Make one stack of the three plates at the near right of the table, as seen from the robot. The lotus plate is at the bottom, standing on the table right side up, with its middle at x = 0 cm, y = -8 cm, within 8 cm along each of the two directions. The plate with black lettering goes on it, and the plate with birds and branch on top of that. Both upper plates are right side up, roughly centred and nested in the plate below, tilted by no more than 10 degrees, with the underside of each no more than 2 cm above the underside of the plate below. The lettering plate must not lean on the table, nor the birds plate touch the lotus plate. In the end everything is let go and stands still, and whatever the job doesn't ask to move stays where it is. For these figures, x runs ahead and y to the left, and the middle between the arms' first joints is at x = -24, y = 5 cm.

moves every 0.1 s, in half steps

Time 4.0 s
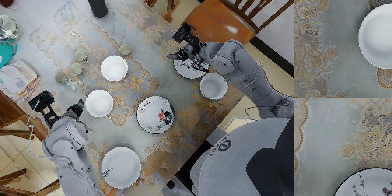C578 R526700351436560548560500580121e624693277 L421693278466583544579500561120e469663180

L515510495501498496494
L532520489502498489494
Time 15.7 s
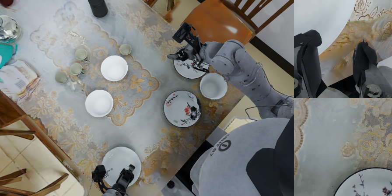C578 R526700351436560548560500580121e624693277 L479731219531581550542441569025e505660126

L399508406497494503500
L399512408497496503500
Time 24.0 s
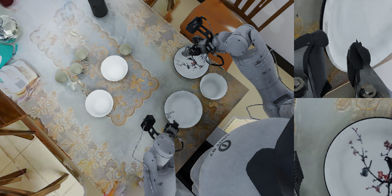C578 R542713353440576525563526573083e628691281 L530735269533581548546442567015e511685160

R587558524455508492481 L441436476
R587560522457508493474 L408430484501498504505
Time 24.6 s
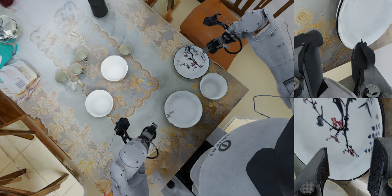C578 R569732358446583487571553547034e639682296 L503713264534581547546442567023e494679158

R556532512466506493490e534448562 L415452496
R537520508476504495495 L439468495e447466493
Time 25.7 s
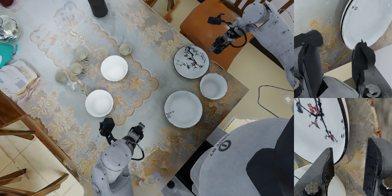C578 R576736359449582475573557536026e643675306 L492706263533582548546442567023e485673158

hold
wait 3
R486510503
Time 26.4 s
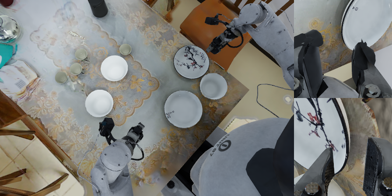C578 R573739360449582475574557536026e640675307 L492706263532582548546442567023e485673157

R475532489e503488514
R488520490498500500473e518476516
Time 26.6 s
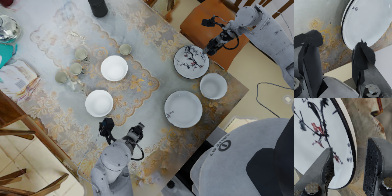C578 R570741359447581475573558536020e640674308 L492706263532582548546442567023e485673157

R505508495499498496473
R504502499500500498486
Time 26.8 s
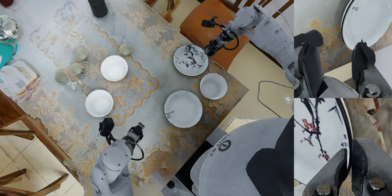C578 R571742359448582475573558536003e641673309 L492706263532582548546442567023e485673157

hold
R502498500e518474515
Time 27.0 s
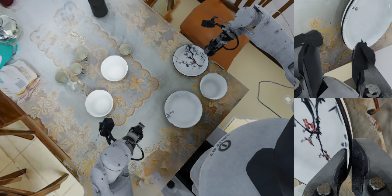C578 R570741359448581475573558535003e642672310 L492706263532582548546442567023e485673157

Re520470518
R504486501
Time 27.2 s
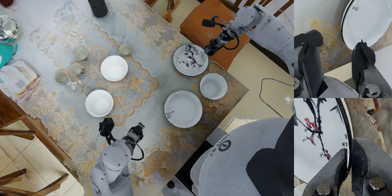C578 R571741359448582475574558535003e644669311 L492706263532582548546442567023e485673157

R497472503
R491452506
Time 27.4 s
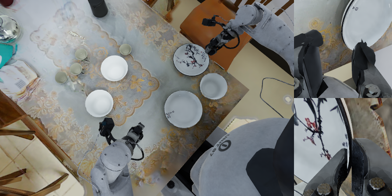C578 R571738360449582474574557535003e645667312 L492706263532582548546442567023e485673157

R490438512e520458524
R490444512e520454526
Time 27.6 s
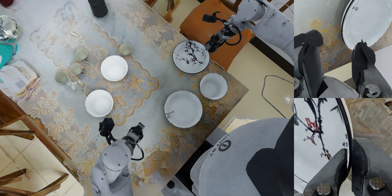C578 R570732361448581474574558535003e646664314 L492706263532582548546442567023e485673157

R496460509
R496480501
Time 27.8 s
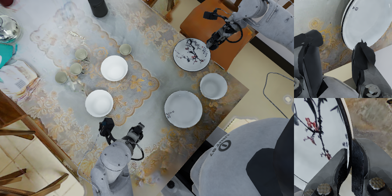C578 R570729361449582475574557535003e647661316 L492706263532582548546442567023e485673157

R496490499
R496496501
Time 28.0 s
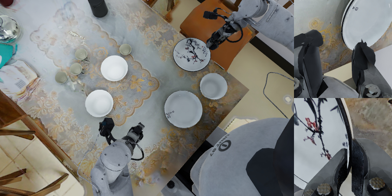C578 R570729361449582475574557535003e647661316 L492706263532582548546442567023e485673157

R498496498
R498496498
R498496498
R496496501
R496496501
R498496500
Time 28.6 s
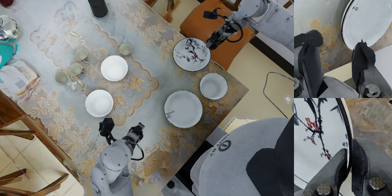C578 R569728361449582475574557536003e647661316 L492706263532582548546442567023e485673157

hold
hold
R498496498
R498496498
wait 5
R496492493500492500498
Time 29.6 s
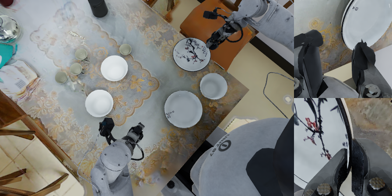C578 R569728361449582474573558536003e647661316 L492706263532582548546442567023e485673157

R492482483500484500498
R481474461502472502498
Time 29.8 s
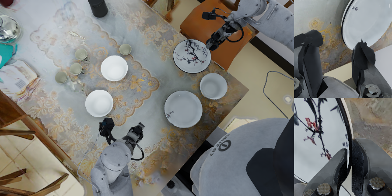C578 R568726358451582470570558541003e647660317 L492706263532582548546442567023e485673157

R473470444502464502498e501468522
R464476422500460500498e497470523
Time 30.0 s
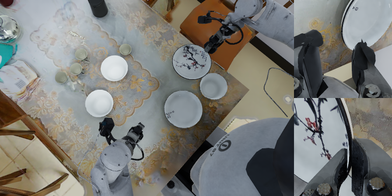C578 R565723351454581464564558550003e647658319 L492706263532582548546442567023e485673157

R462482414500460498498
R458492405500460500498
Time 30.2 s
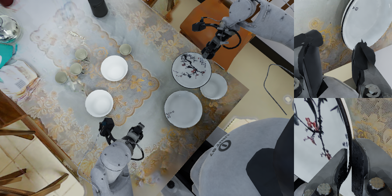C578 R562721342461582458557558559003e645657320 L492706263532582548546442567023e485673157

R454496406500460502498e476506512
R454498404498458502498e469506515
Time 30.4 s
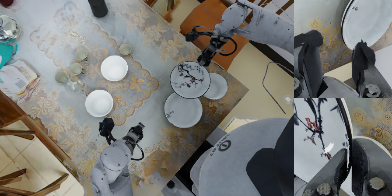C578 R557721333467581452547558566003e643658321 L492706263532582548546442567023e485673157

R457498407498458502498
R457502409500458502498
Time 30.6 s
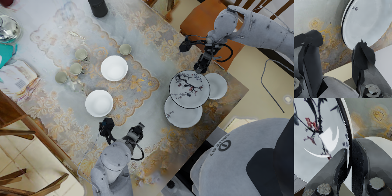C578 R553721323475581448537558573003e639660322 L492706263532582548546442567023e485673157

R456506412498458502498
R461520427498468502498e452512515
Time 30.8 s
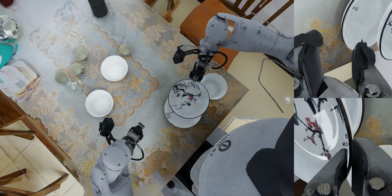C578 R549723315481581444526559576003e634663323 L492706263532582548546442567023e485673157

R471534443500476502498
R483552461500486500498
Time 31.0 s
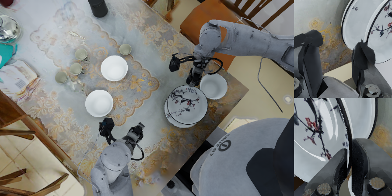C578 R547726310485581443520559578003e630664324 L492706263532582548546442567023e485673157

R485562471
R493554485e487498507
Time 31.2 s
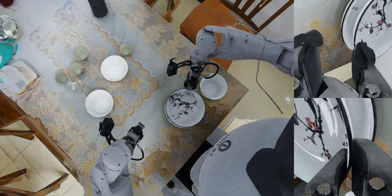C578 R545732307486581443519559578003e628666323 L492706263532582548546442567023e485673157

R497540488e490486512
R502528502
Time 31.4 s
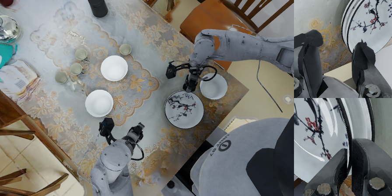C578 R545736307486581443519559578003e627665324 L492706263532582548546442567023e485673157

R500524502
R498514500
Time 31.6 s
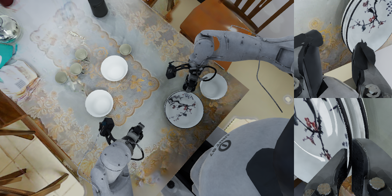C578 R545737307486580442519559578003e627665324 L492706263532582548546442567023e485673157

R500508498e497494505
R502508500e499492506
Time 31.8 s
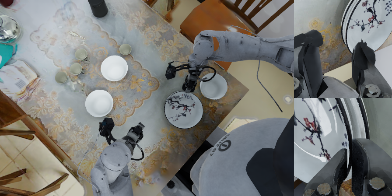C578 R545738307485580442519560578003e627665325 L492706263532582548546442567023e485673157

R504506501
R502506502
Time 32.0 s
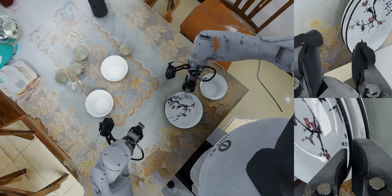C578 R545738307485580442519559578003e627664325 L492706263532582548546442567023e485673157

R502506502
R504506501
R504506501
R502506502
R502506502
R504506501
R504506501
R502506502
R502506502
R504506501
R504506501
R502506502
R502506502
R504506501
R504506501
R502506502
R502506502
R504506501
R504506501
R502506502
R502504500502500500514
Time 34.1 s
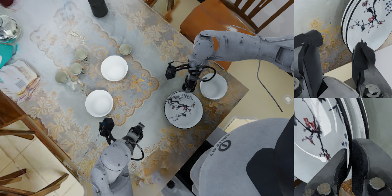C578 R545738307485580442519559578004e627664325 L492706263532582548546442567023e485673157

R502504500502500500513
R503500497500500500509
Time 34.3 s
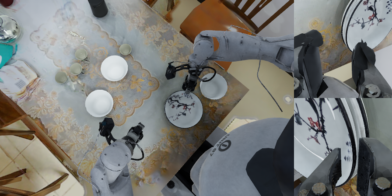C578 R545738306485581443519559578014e627664325 L492706263532582548546442567023e485673157

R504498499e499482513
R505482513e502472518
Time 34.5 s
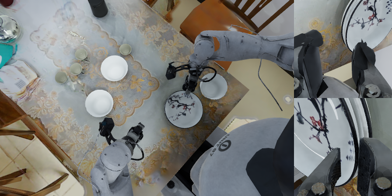C578 R545737306485580442519560578014e627662326 L492706263532582548546442567023e485673157

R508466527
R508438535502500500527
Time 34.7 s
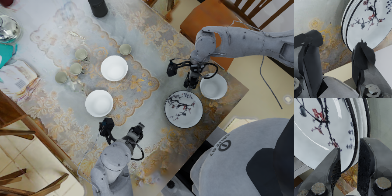C578 R546732309486580442519560578019e628659328 L492706263532582548546442567023e485673157

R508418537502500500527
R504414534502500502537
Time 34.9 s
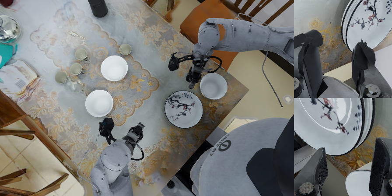C578 R547723312486580442519560578044e630655329 L492706263532582548546442567023e485673157

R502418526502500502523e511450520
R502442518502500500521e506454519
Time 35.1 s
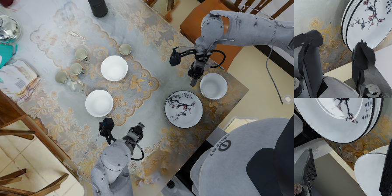C578 R547715314485580442519560578062e631651331 L492706263532582548546442567023e485673157

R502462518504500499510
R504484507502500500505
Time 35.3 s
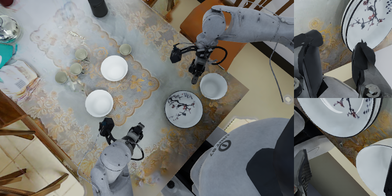C578 R547712316485581443519559578069e631649332 L492706263532582548546442567023e485673157

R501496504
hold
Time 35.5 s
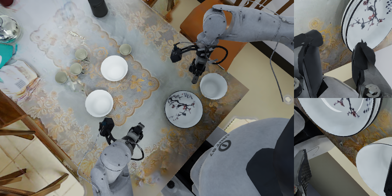C578 R548712316485581443519559578069e631648332 L492706263532582548546442567023e485673157

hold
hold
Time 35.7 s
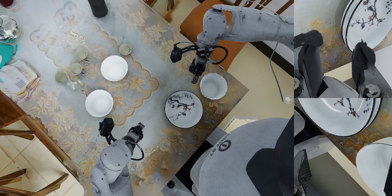C578 R548712316485581443519559578069e631648332 L492706263532582548546442567023e485673157

hold
hold
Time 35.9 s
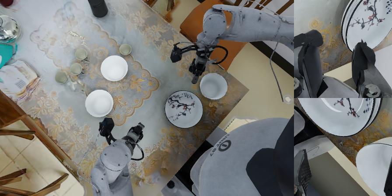C578 R548712316485581443519559578069e631648332 L492706263532582548546442567023e485673157

hold
hold
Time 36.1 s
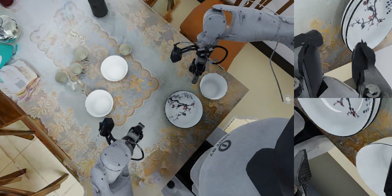C578 R548712316485581443520559578069e631648332 L492706263532582548546442567023e485673158

hold
hold
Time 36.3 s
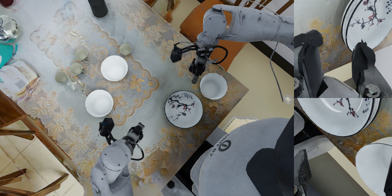C578 R548712316485581443520559578069e631648332 L492706263532582548546442567023e485673158

hold
hold
